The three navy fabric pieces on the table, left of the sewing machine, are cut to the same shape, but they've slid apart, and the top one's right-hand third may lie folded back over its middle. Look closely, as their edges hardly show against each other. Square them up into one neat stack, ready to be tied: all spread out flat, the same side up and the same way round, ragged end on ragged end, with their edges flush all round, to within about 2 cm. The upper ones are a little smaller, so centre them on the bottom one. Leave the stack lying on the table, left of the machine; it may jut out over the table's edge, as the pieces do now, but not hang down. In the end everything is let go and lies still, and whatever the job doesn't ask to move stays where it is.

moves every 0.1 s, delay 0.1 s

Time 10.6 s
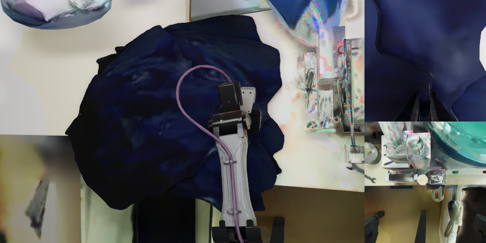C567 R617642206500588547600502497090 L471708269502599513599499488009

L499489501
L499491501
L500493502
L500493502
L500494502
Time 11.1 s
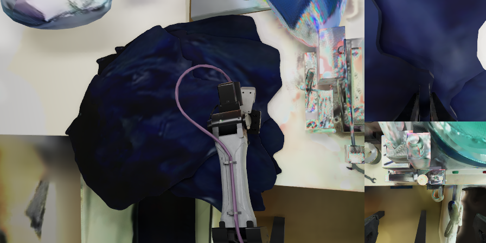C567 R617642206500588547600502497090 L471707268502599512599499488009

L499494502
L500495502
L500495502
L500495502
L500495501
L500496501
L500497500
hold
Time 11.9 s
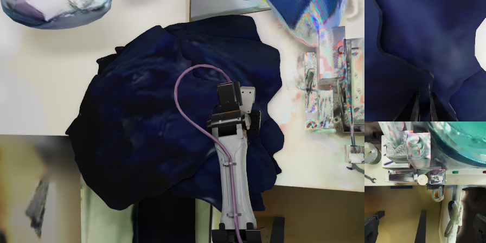C567 R617642206500588547600502497090 L471705268502599513599500488009

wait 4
L500502500
L505502486499504500492
L511502472499509500492
L511500473500509500492
L512496475502512500492
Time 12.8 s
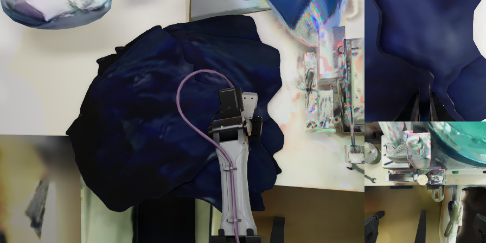C567 R617642206500588547600502497090 L473705259502600509599499483009

L513498477504514500492
L511503480503513500492
L513502478503516500492
L513502477504518499492
L512502480503517499492
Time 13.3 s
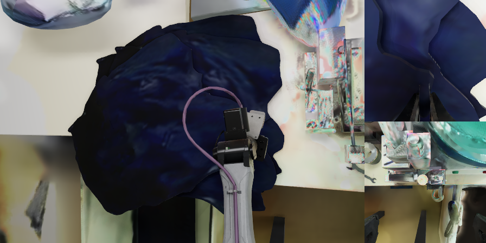C567 R617642206500588547600502497090 L476705248503600509597500474009

L512500478504519499492
L512501476504521498492
L511503479503520498492
L509501478503521498492
L508502476504523498492
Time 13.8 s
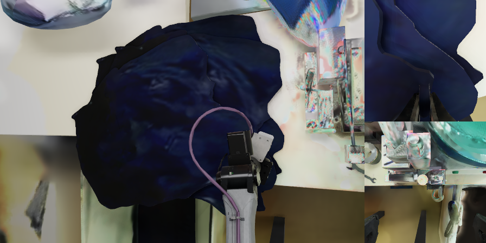C567 R617642206500588547600502497090 L478704234503600509591501458009

L507504478503521497492
L504502476503522497492
L501502474503523497492
L501504477502521497492
L498503474502522497492
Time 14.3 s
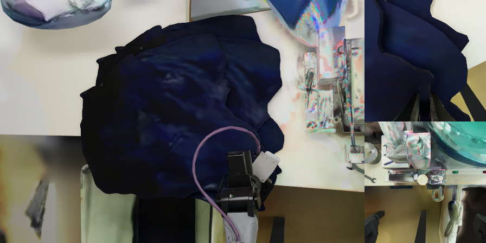C567 R617642206500588547600502497090 L477704222505599509582501443008

L497504474502524497492
L498505475501522497492
L497504479501522497492
L497504482501521497492
L498506481500521497492
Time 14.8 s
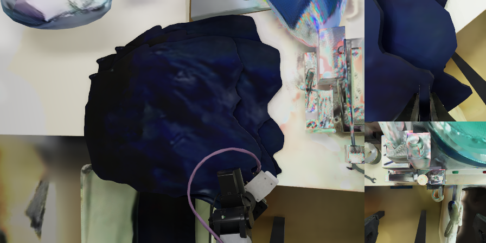C567 R617642206500588547600502497090 L473704212506599509571502429008

L499505483500519497492
L502505489500516496492
L503507491499514497492
L504510492498513497492
L505511492498513497492
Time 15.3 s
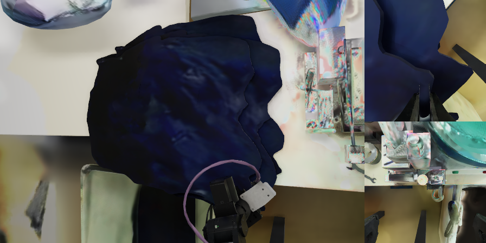C567 R617642206500588547600502497090 L471705208506600508563502423008

L504511492498512498492
L503512492498512499492
L502512493498512499492
L501509495499510499492
L501507497499509499492
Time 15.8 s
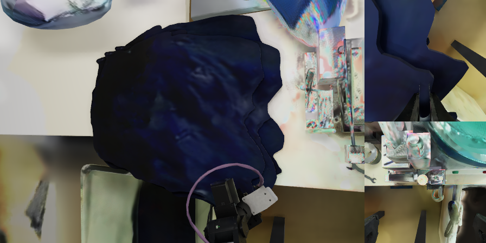C567 R617642206500588547600502497090 L471707205507600506559501419008

L502507498499508499492
L502506498499507499492
L502506498499507499492
L502506498499506499492
L503506498499506499492
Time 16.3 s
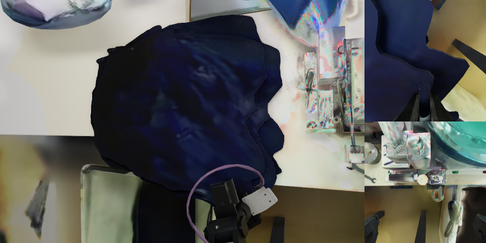C567 R617642206500588547600502497090 L471707205506600506556501417008

L502505498499504499492
L502504498499503498492
L502503498
L502503499
L502502499
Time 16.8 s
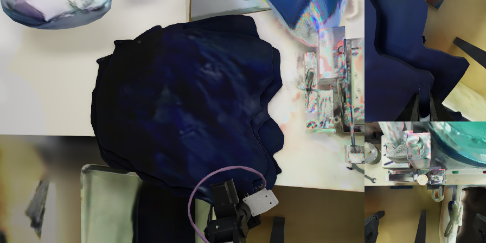C567 R617642206500588547600502497090 L471708205506600506553501415008

L502501500
hold
hold
hold
hold
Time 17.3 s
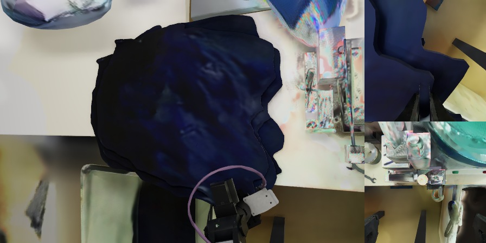C567 R617642206500588547600502497090 L471708205508600506553501415008

hold
hold
L500500500499499501520
L500500500499499501520
L499500500500499501516
hold
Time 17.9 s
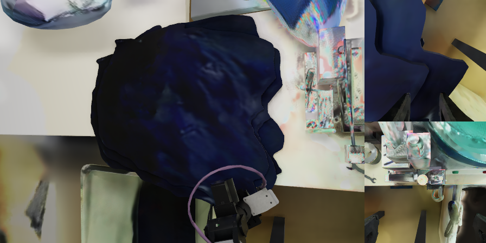C567 R617642206500588547600502497090 L472708205508600505553500415027

hold
hold
L499486500
L499473500
L502475493499498503500
L505481488499498504500
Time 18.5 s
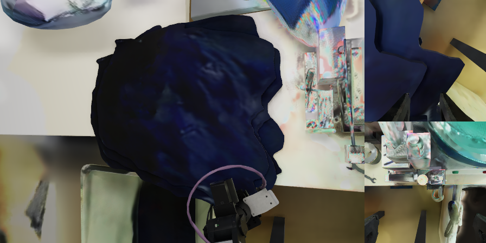C567 R617642206500588547600502497090 L472704205508600506553501415027

L508492481497498505500
L507499479496498505500
L504501480496498505500
L502500484497498505500
L501499487498498504500
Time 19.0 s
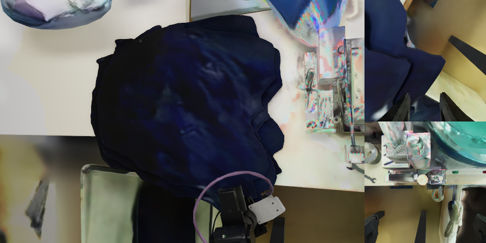C567 R617642206500588547600502497090 L475703200505600503553500415027

L501499488498498504500
L501499487498498504500
L501499488498498504500
L500499491499499504500
L498498494499499503500
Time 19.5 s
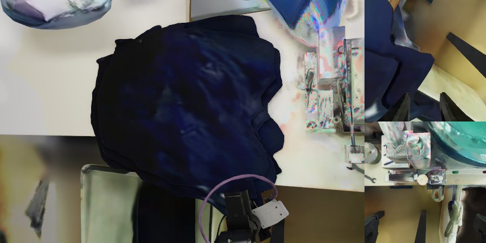C567 R617642206500588547600502497090 L477704197502600501554500416027

L498498495
L498498495
L498498496
L498498496
L499499497
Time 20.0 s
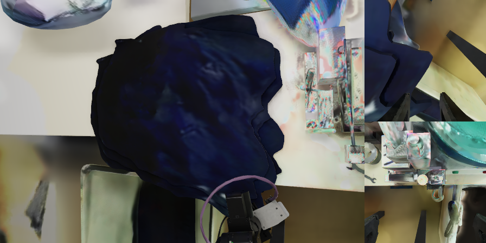C567 R617642206500588547600502497090 L476703197501600501555500416027

L499500498
hold
hold
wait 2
L500513500
L500526500
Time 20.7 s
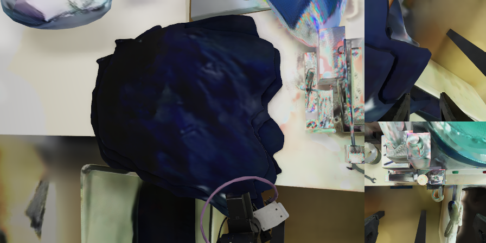C567 R617642206500588547600502497090 L476704196500600500555500416027

L500532501
L499532506
L499524510503500500500
L498517511504500501500
L499511510504500500500
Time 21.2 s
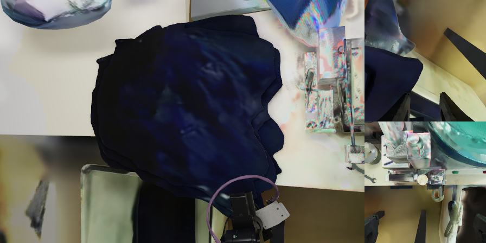C567 R617642206500588547600502497090 L476714194500600498555499416027

L499509508
L499507506
L500506504
L500505503
L500505502
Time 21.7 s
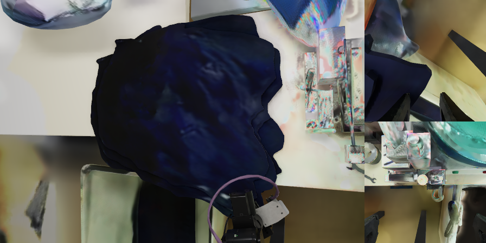C567 R617642206500588547600502497090 L476715195500600501555501416027

L500505502499500500473
L500504502499500500473
L500502501500500500490
L500500502500500500492
L500499502500500500492
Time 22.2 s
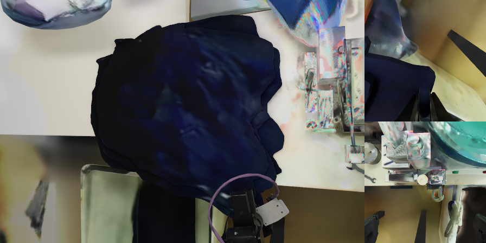C567 R617642206500588547600502497090 L476716195500600500554500416008

L500499501500500500492
L499482502
L500464502
L500466502
L500474501
L500488499
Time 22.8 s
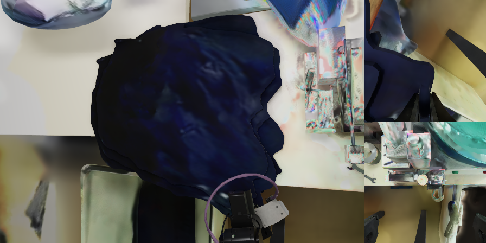C567 R617642206500588547600502497090 L476709196500600499555499416009

L500492501
L500492501
L500492501
L500493501
L500495500
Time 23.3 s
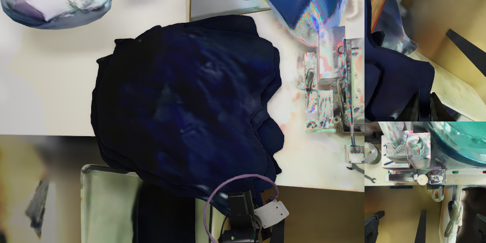C567 R617642206500588547600502497090 L476708196500600500555500416009

L500498500
hold
hold
hold
L506500514500496500492
L512500528500493500492
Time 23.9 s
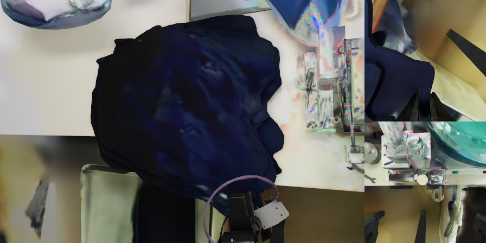C567 R617642206500588547600502497090 L476707196500600500555500416009

L511501527500493500492
L511504531501491500492
L512504535501489500492
L510504531502490500492
L511505534502489500492
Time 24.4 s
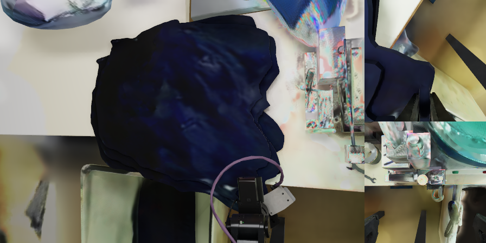C567 R617642206500588547600502497090 L482706208500600499561499421009

L511505531501489500492
L510505530501490500492
L508507527500489501492
L507507522500490501492
L506508521499491501492
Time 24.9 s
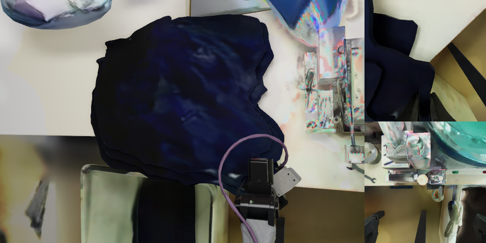C567 R617642206500588547600502497090 L486706218500600500567500426009

L504509516499492501492
L501509510499494501492
L500510507498495502492
L500511507498495502492
L500513508497495503492
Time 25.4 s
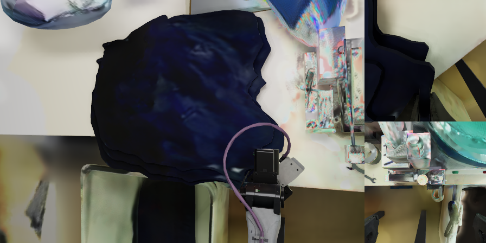C567 R617642206500588547600502497090 L489707223500600500570500429009

L500514507497495503492
L500514507497495503492
L498512505498496503492
L497510503498496503492
L496508502498497503492
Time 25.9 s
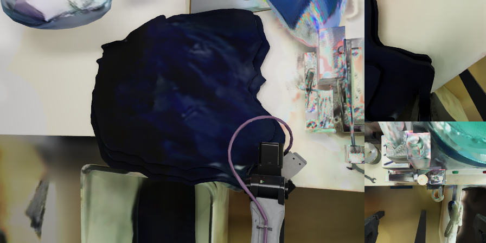C567 R617642206500588547600502497090 L490709225499600498571499430009

L496508502499497503492
L496508501499497502492
L496508501499497502492
L496507501499497502492
L496505501499497502492
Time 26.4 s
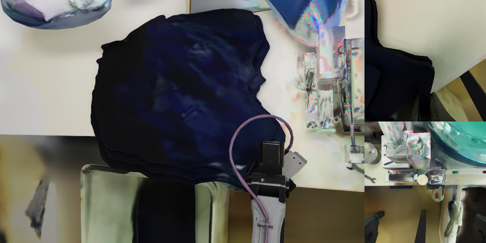C567 R617642206500588547600502497090 L490710225499600497571499430008

L496502501500497502492
L496500500500497502492
L497500500
L498500499
L498500498
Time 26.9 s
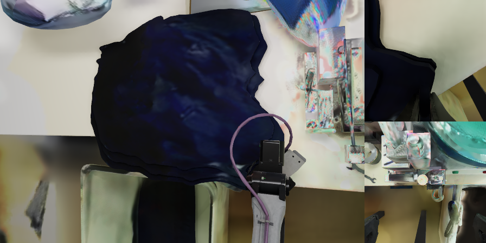C567 R617642206500588547600502497090 L489711226497600498573500431008

L499501497
L499501497
L500501497
L500501497
L500501497
L500501497
L500501497
L500501497
L500501497
L500501497
L500501497
L500501498
L500501498
L498501497
L496500497499498500492
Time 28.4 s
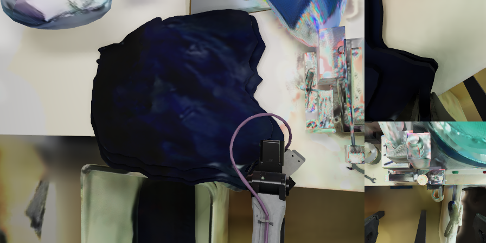C567 R617642206500588547600502497090 L489711226497600497573501432008

L497500497
L497500498
L499500498
hold
hold
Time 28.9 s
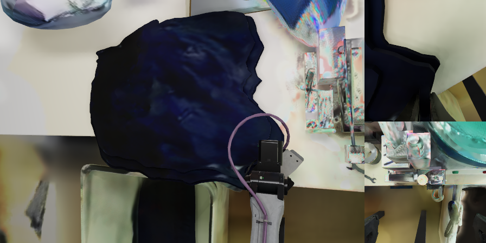C567 R617642206500588547600502497090 L489711225497600497574500433008

hold
L500500499500500500520
L500500499500500500520
L500500500500501499516
L504499505502505498500
L506499507503506498500
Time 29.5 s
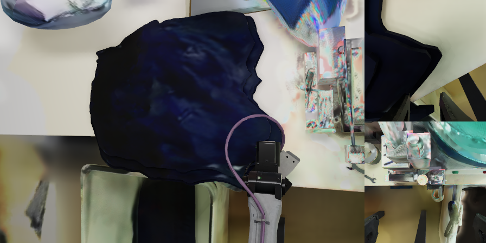C567 R617642206500588547600502497090 L487711223496600494578499437027

L505499507503506498500
L504486507503505499500
L503473506503504499500
L497469512503503498500
L492469517505502498500
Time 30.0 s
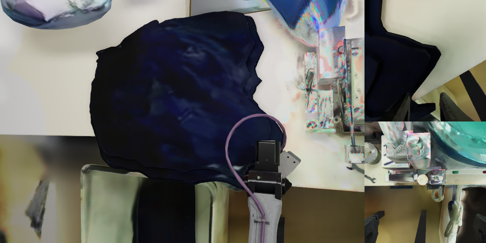C567 R617642206500588547600502497090 L487709224496600494575499434027

L490473517505502497500
L492481511503502497500
L494487509502502497500
L496491509502502497500
L496493510502502497500
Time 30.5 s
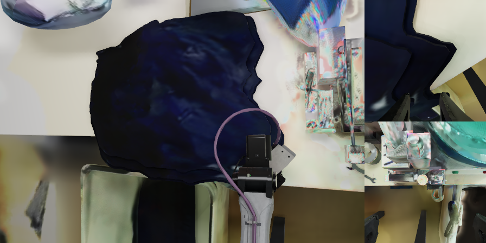C567 R617642206500588547600502497090 L483703229497600498574501433027

L495496510502501497500
L496498510502502497500
L496499510501502497500
L496499511501501497500
L498498510
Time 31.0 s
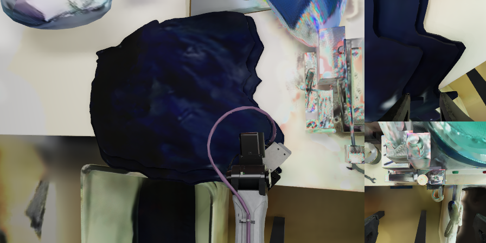C567 R617642206500588547600502497090 L480703232498600499573501432027

L500498506
L502498504
L502498504
L501498504
hold
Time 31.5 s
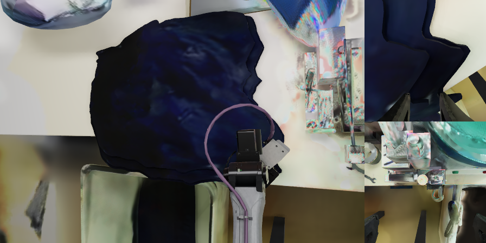C567 R617642206500588547600502497090 L480702233500600500573500432027

hold
hold
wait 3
L499512500
L499523500
L499530499
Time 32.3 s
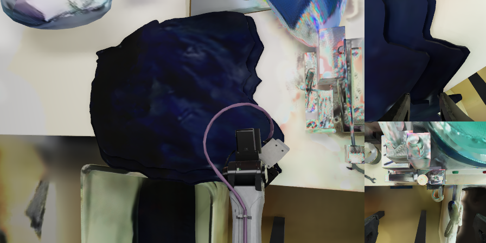C567 R617642206500588547600502497090 L480705234500600499573499432027

L499533498
L499525500
L499518502
L499511502
L499509500
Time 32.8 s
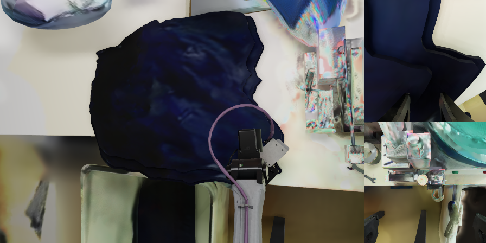C567 R617642206500588547600502497090 L480712234500600500573500432027

L500507499
L500507497
L500507496
L500506496
L500505496500500501473
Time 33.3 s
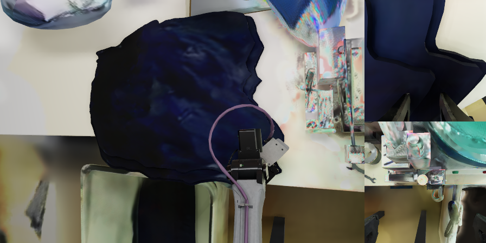C567 R617642206500588547600502497090 L480713234500600500573500432027

L500504497500500501473
L500503497499500500489
L499500499500500501492
L498500499500500502492
L498500499500500502492
L499482499
L499464499
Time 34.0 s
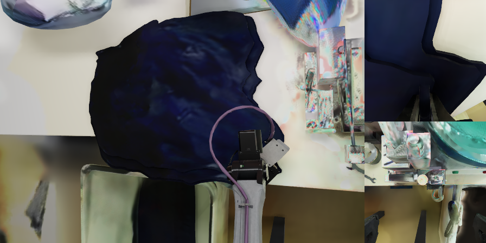C567 R617642206500588547600502497090 L480713234501600500573499431009

L499465499
L499469499
L499476499
L500480500
L500481501
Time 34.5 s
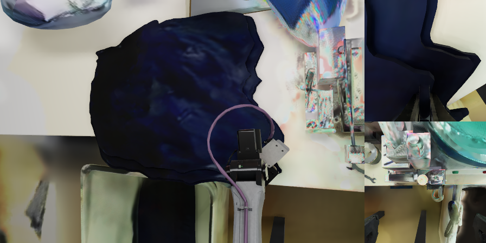C567 R617642206500588547600502497090 L480709233501600498572498431009

L500483502
L500488502
L500495502
L500499502
L500501502
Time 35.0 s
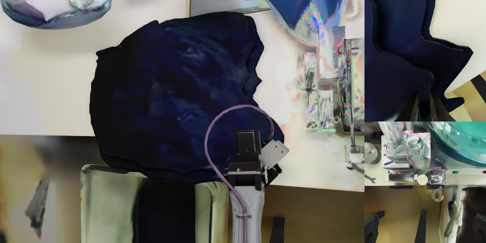C567 R617642206500588547600502497090 L480705233500600500572500431009

L500501502
L500501502
L500501502
L500501502
L500501502
L500501502
L500501502
L500501502
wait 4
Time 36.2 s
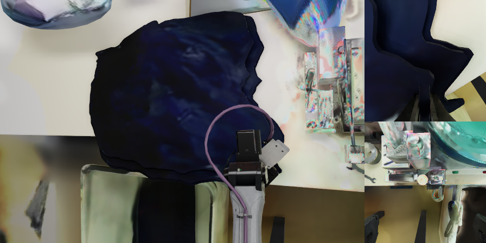C567 R617642206500588547600502497090 L480705233500600501573500432008

hold
L505502495
L509503491499500500492
L511504487
L512504484498499500492
L509501486
L507501489498500500492
L506503489497500501492
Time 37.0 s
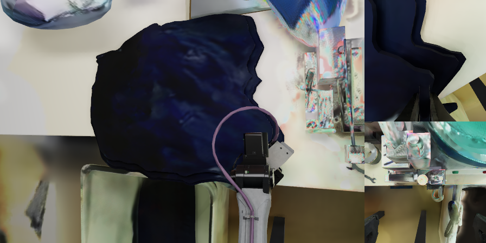C567 R617642206500588547600502497090 L483706232498600500574501433009

L507505488497501501492
L507507486496501501492
L507508485496501501492
L505506487496501501492
L504504488496501500492
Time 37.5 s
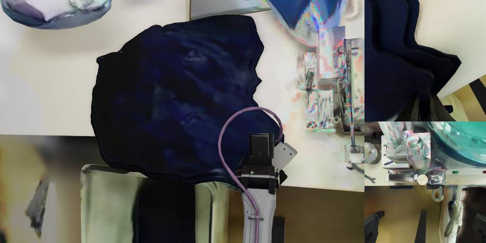C567 R617642206500588547600502497090 L485708231496600500574503433009

L503503489496501500492
L502503489496502499492
L502503489496502499492
L502503489496502499492
L502503489496502499492
L502502490497501499492
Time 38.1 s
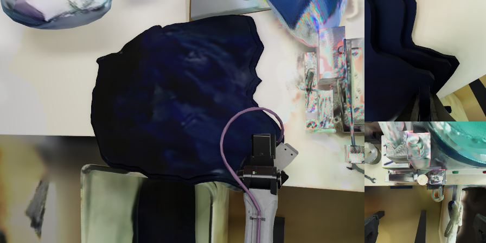C567 R617642206500588547600502497090 L485708230496600498574502433009

L502501493
L502499496
L501498499
L501498500
L501498501
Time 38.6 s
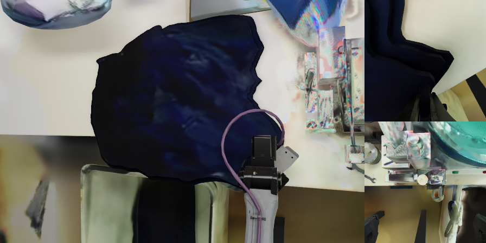C567 R617642206500588547600502497090 L485709228496600496574500433009

L501498501
hold
hold
hold
hold
L500500501500500500520
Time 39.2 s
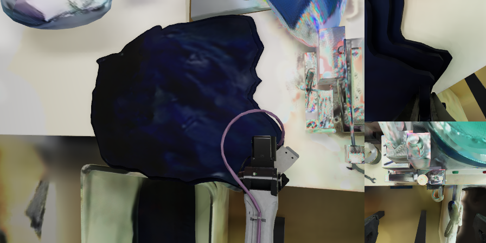C567 R617642206500588547600502497090 L486708228497600496574500433009

L500500501500500500520
L500500501500500500516
L499500502
L499500503
L499500503
